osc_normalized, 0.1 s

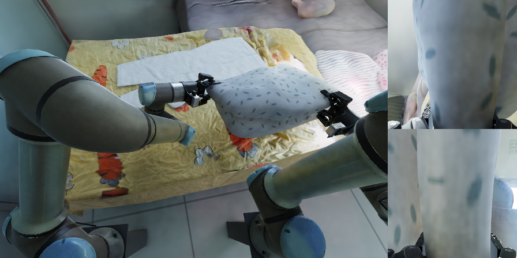R 466 -558 195, 95 22 -23, 22 8 97, 66. L 565 -154 157, 30 -90 -32, -41 19 -89, 57. Camera 75 4 751, 45 -7 -89, -8 -100 4

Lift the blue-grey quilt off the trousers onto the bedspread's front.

[-0.038, -0.033, -0.010, 0.000, 0.000, 0.000, 0.37, -0.033, -0.033, -0.009, 0.000, 0.000, 0.000, 0.57]
